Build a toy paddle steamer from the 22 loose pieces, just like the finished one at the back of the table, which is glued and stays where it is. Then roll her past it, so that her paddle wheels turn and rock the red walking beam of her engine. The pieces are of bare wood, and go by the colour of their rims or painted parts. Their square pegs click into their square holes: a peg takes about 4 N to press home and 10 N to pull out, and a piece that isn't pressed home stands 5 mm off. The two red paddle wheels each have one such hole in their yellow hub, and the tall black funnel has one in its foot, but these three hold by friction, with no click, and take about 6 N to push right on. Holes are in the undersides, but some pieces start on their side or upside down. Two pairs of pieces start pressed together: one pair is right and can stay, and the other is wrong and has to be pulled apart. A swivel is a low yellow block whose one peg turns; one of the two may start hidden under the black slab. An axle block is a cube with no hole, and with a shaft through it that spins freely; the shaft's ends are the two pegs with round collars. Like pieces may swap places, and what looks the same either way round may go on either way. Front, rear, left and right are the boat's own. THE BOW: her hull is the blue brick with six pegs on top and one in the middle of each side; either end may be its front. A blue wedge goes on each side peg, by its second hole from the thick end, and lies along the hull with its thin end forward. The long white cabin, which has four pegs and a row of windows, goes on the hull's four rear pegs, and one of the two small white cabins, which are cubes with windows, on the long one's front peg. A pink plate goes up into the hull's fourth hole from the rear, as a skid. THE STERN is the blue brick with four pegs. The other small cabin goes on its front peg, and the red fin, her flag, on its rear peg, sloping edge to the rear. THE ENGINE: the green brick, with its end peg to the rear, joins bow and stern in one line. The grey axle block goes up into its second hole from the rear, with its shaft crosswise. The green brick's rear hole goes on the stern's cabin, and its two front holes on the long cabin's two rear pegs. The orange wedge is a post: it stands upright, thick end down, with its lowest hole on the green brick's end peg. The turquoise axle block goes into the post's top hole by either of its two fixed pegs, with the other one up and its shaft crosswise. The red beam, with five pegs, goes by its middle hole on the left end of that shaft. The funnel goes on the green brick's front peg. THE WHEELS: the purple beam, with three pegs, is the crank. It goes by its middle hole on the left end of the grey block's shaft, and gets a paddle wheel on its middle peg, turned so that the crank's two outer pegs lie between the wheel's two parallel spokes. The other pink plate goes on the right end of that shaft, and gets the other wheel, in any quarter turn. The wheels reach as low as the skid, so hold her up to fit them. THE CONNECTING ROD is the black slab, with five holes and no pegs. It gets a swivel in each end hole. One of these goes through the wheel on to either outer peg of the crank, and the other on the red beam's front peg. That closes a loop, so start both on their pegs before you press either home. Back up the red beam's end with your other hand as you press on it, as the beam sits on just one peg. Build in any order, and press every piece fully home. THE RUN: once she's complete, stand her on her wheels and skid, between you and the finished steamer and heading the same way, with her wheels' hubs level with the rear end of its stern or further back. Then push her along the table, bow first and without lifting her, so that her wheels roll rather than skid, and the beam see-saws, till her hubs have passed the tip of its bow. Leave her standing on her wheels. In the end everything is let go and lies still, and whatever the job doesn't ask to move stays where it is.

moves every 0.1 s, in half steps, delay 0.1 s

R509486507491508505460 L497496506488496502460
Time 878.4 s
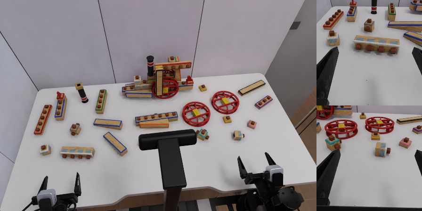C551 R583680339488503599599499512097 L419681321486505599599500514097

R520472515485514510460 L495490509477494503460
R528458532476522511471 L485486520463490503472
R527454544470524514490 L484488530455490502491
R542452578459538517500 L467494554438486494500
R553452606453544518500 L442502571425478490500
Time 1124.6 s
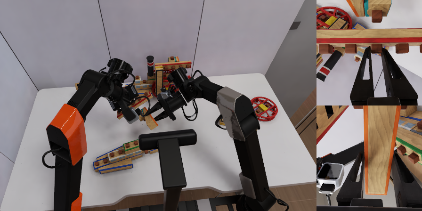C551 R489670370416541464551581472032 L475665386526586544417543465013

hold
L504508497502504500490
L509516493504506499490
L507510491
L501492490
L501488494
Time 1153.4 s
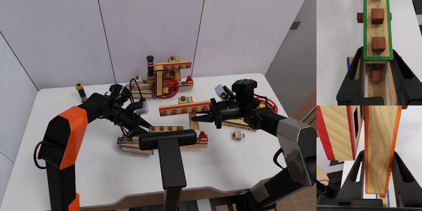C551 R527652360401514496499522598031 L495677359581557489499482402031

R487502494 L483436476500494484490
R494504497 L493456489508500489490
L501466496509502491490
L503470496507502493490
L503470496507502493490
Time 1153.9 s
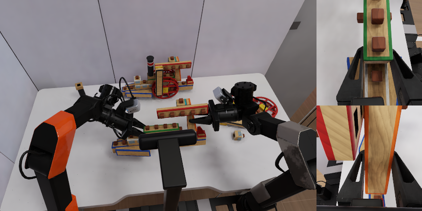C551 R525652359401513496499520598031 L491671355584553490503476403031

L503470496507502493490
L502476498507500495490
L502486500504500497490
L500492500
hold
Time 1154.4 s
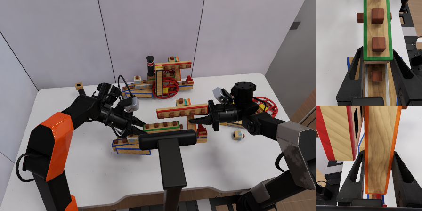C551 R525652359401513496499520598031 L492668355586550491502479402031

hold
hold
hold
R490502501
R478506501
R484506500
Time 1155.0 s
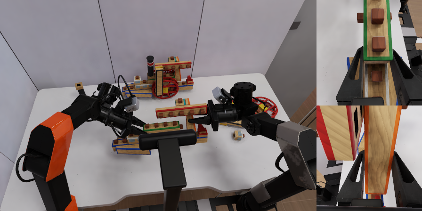C551 R523652359401513497499520598031 L492668355586550491502479402031

R494504499
hold
hold
hold
R496498501
R492496501
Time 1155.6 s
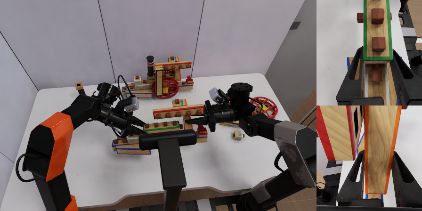C551 R522653359401513496499520598031 L492668355586550491502479402031

R492498499
R494500499
R494500499
R492502499
R494500499
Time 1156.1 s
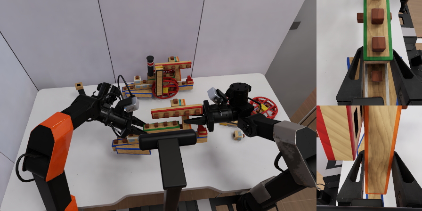C551 R520652359401513496499520598031 L492668355586550491502479402031

hold
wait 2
R498500500
R494500499 L500502500
R488500498 L504500501
R484500498 L506500499500502500490
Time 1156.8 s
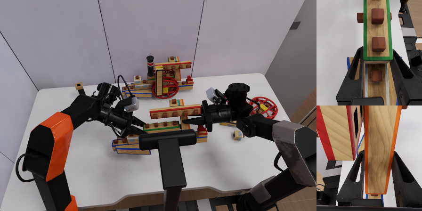C551 R519653359401513497500520598031 L492668355586550491502479402031

R487500494 L506500499
R493498495 L508498499
R497498496 L508500499
R497498496 L508500499
R497498496 L508498499
R497498496 L508498499
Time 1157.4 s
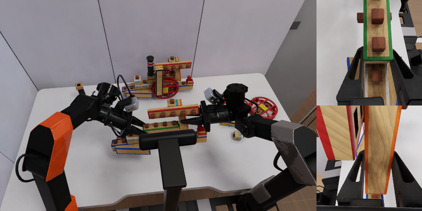C551 R518653359401514497500520598031 L491668355586551491502479402031

R496498497 L506500501
R496500497 L506500501
L506500501
R496498497 L506500501
R496498497 L506500501
L506500501
R496500497 L506500501
R496498497 L506500501
R496498497 L506500501
R496500497 L506500501
R496498497500496502490 L506500499
R496498497499494504490 L508498499
R496500497499496504490 L508498499
R496500497 L508500499
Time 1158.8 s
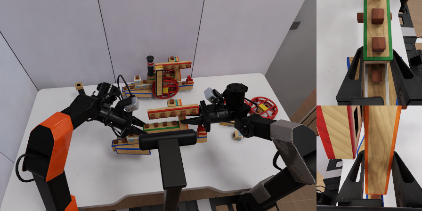C551 R518653359401512496498521598032 L491667355586551491502479402031

R497500496 L508500499
R497500496 L508498499
R497500496 L508498499
R497500496 L508498499
R497500496 L508498499
R497498496 L508498499
R497500496 L508498499
R497500496 L508498499
R497500496 L508498499
R497500496 L508498499
R497500496 L508498499
R500498498500500500521 L502500500
R502498498500502500521 L496500501500498500490
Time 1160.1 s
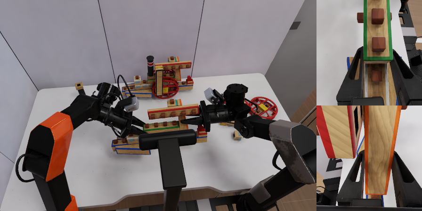C551 R518653359401512495498521598033 L491668355586551491502479402031

R504498499500502500518 L498500502
R504500503 L496500503
R503502504 L496498501
R503502504 L496498501
R530498504 L496498501
R554494503 L494498501
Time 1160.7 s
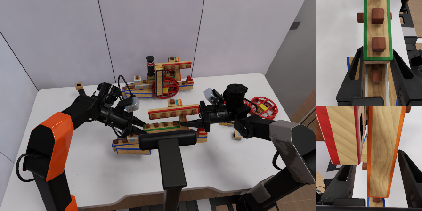C551 R518653358401511495497521598052 L492668355586551491503479402031

R560492504 L496498499
R554488505
R530492504
R512494504
hold
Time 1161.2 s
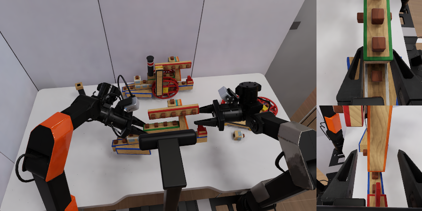C551 R529652359401512496498521598052 L492668355586551492503479402031

hold
hold
hold
R519508521501514494494
R537518541500530486494
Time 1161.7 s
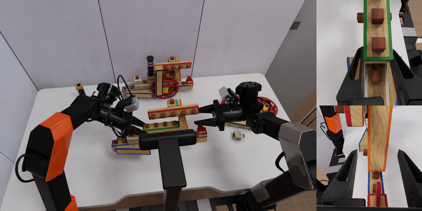C551 R530652359401512497500521598051 L491668355586551491503479402031

R569530559497546475500
R594534565498556467500
R610542569493558463500
R612548567491552462500
R609556573487544464500
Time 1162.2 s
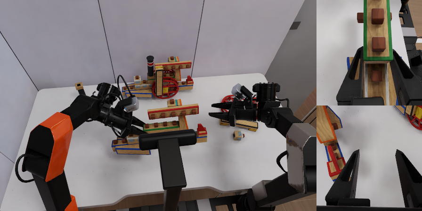C551 R550661375415537537545516588047 L491668355586551491503479402031

R605562578484538468500
R602570584482532471500
R600578584481530473500
R603584578479526473500
R604586570479524475500
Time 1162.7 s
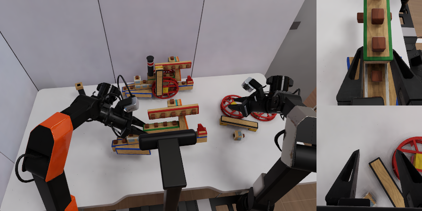C551 R576675393444563554573506568047 L491668355586551491503479402031

R595584557481522479500
R583582545480516481500
R542568536487510490500
R508558531492506497500
R494538515
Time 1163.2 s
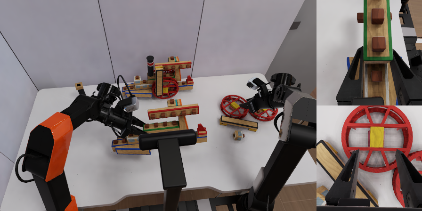C551 R594690406463576554582500557047 L491668355586551491503479402031

R496520503
R500510500
R500506500
R500506500
R500504500
R500504498
hold
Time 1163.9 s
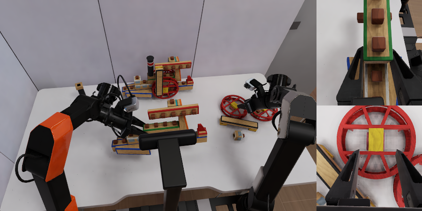C551 R593693407464577553582500557047 L491668355586551491503479402031

hold
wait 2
R495512507
R490522515
R486528516
R486528514
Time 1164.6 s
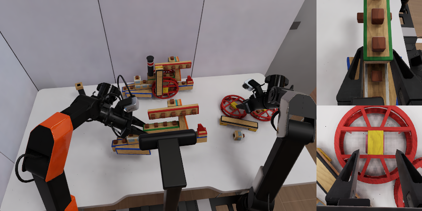C551 R592696409464577553583500556047 L491668355586551491503479402031

R488526515
R488526515
R488524513
R489522511
R493514507
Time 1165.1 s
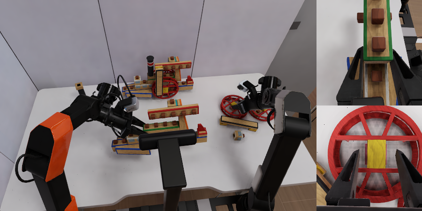C551 R590701412464577553583500556047 L491668355586551491503479402031

R496506501
hold
hold
hold
R498500500500498500460
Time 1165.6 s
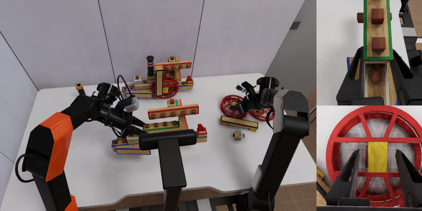C551 R589703413464577552583501556047 L491668355586551491503479402031

R500500500500498500460
R500500500500500500469
R500500500500500500477
R500500500500500500477
R500500500500500500477
R500480502
R502460500
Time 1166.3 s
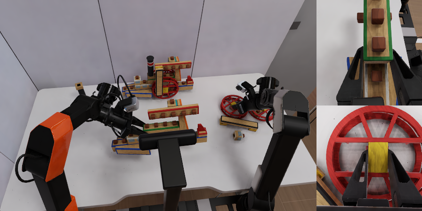C551 R589703412463577552583501556024 L491668355586551491503479402031

R502454502
R503454504
R504470503
R504484503
R502492502
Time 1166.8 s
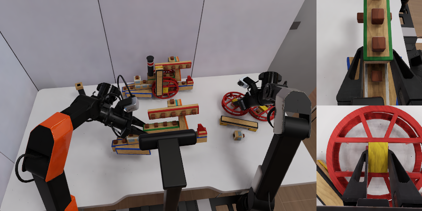C551 R589697412463578551583502556024 L491668355586551491503479402031

R502494502
R502494502
R502494500
R502496500
hold
hold
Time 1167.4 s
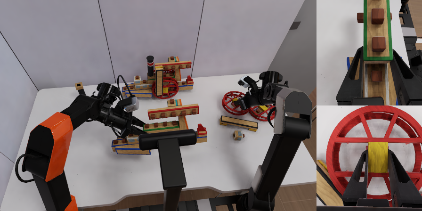C551 R589696412464578552583502556024 L491668355586551491503479402031

hold
R473496492493496509490 L511506509512510498490
R447494487486490516490 L524512517525520495490
R413484474475484525490 L540526533538532491490
R394476464468480532490 L551540541546540488490
R383470450461480533490 L557552546548540486490
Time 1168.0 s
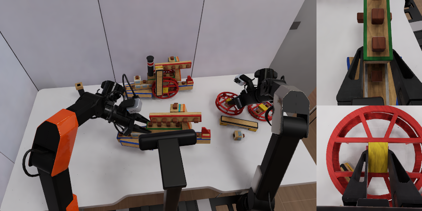C551 R577692408449577539577519562024 L496668359587548489486503401031

R386466445459482533490 L557560544546540488490
R385464435455480533490 L548556534538532491490
R390466429453482532490 L541552526527524491490
R395472424448482529490 L526538516517516494490
R397476420446482527490 L519524509509510495490
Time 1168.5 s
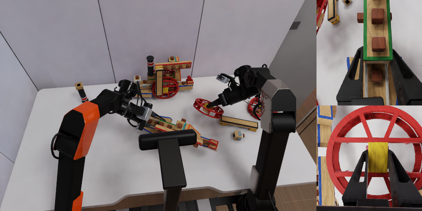C551 R549681392424565503554562557024 L506678367588544481462541417031

R413478428449486524490 L509512505504506499490
R426482434451488518490 L506506501
R446486451462492511490 L504504501
R459490462471492508490 L502504498
R481496479483496504490 L502504498
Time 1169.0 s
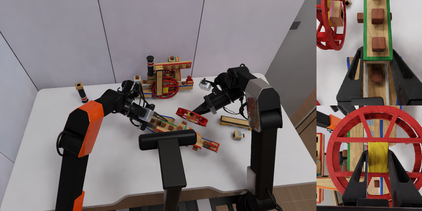C551 R531674376415545473536587533024 L508679368588544480460544420031

R493502493492498501490 L502504498
R498504498 L502504498
R498504500
hold
hold
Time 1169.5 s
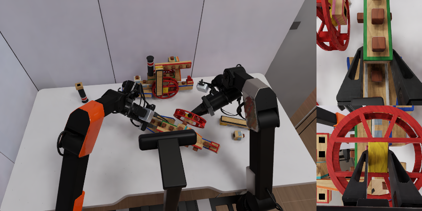C551 R529674375415543470534589529024 L508680367587544479459544420031

hold
hold
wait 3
R493512493502500500490
R486524486504500501490
R490518487
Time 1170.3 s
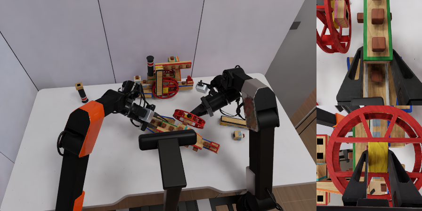C551 R528676375415543470534589529024 L508680367587544479459544420031

R497500492
R502496498
hold
hold
hold
hold
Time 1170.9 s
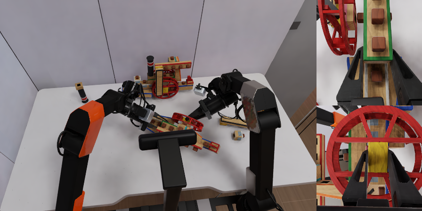C551 R527678373415543469534589530024 L508680367587544479459544420031

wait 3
R498502498
R498504498
R497502496
R497502494
R495502491
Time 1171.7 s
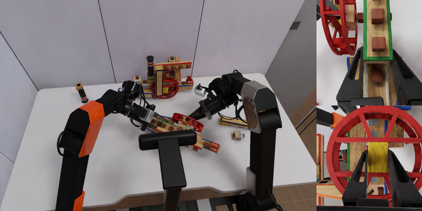C551 R527678373415543470534589530024 L508680367587544479459544420031

R495502491
R497500496
R497500496
R497500496
R497500496
hold
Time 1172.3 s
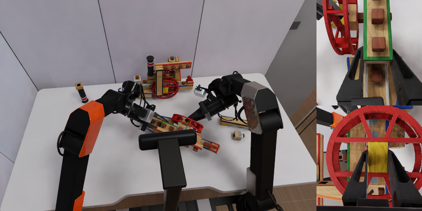C551 R527679372415543470534589530024 L508680367587544479459543420031

hold
hold
R498502498502500502490
R497504496 L500500500
R495506489 L499498506502498498490
R494508483500500500490 L500494512504498497490
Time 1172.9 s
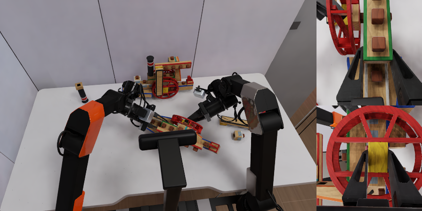C551 R526679371414542470534589530024 L508680367587544479459543420031

R496506485 L501492510
R496502487 L503490508
R497502492 L503492508
R497502492 L501492508
R497502494 L501492508
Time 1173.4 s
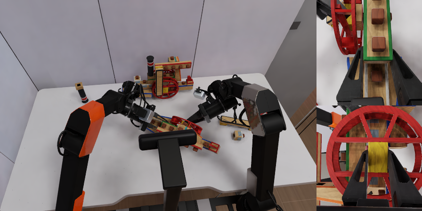C551 R526680371414542472534589531024 L508680368588544479459544420031

R497502494 L501492508
R497502494 L501494506
R497502494 L501494506
R497502494 L501494506
R497502494 L501494506
R497502494 L501494506
R499502494 L501494506
R497502494 L501494506
R497502494 L501494506
R497502494 L501494504
R497502494 L501494506
R500502498498500500521 L500498502502500500490
R502500502500502500521 L498504498500500502490
R501502504502502500517 L498504498
R505504505 L499502496
R505502505 L499502494
R505502507 L497504494
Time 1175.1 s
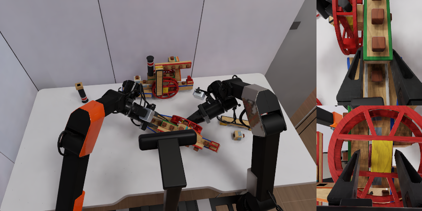C551 R525679370414542472533589531044 L508680369588544480460545421031

R526492514 L497504494
R550482521 L497504494
R555480525 L497504496
R549484527 L499504496
R528494520 L499502494
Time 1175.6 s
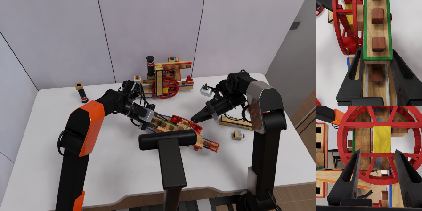C551 R533675371414542471533589532044 L508680368588544480460545420031

R512500514 L501502494
R503504506
R503502506
R503502506
R503502506
R503500506
R501500504
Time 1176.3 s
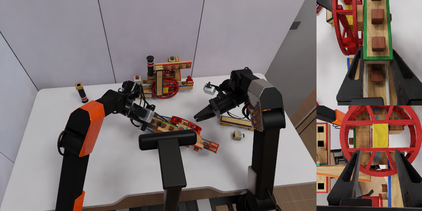C551 R535675373414542472533589531044 L508681368587544480459544420031

hold
hold
hold
R525502507509502495490
R551504515520506488490
R588504520531510482494
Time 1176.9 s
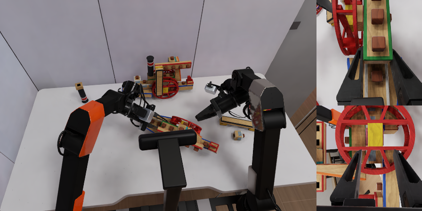C551 R539676374415546474536587534038 L508681368587544480459544420031

R609502518540510475500
R624500520538512469500
R628500521539512465500
R627504531533510464500
R626506543529510463500
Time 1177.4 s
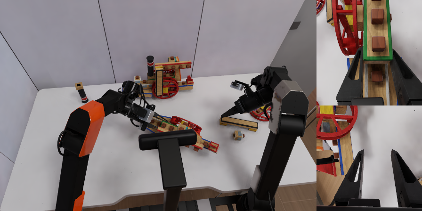C551 R568679380430571498559560554035 L508681368587544480459544420031

R622512554525510465500
R619518560521510466500
R616524566517508466500
R616526568512508467500
R617528562510510469500
